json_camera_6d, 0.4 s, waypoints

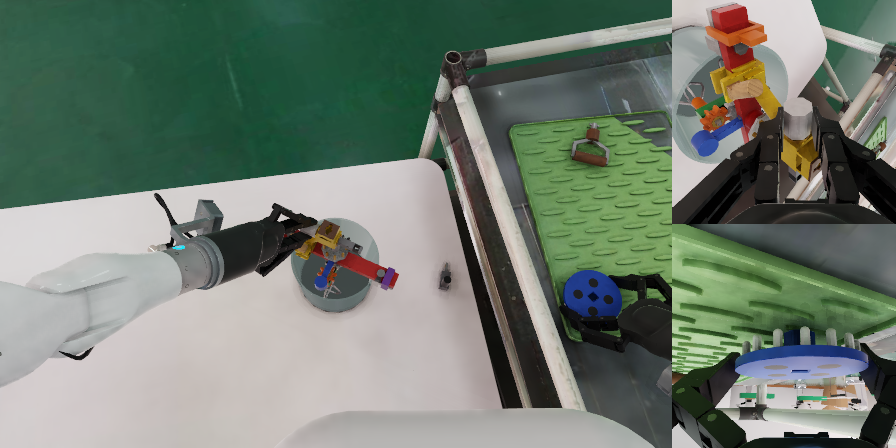R 395 111 858, -40 -26 88, -82 52 -22, 88. L -47 7 892, 53 -18 83, 31 -87 -39, 22. Camera 1037, 0 -40 -92
{"right": {"position": [0.395, 0.111, 0.858], "rotation": [0.405, 0.813, 0.418, -0.824, 0.522, -0.218], "gripper": 0.088}, "left": {"position": [-0.047, 0.007, 0.892], "rotation": [-0.791, -0.464, 0.399, 0.313, -0.867, -0.388], "gripper": 0.022}}

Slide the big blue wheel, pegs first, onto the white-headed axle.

{"right": {"position": [0.396, 0.110, 0.856], "rotation": [0.405, 0.810, 0.425, -0.824, 0.524, -0.214], "gripper": 0.046}, "left": {"position": [-0.047, 0.007, 0.892], "rotation": [-0.792, -0.464, 0.398, 0.313, -0.867, -0.388], "gripper": 0.000}}
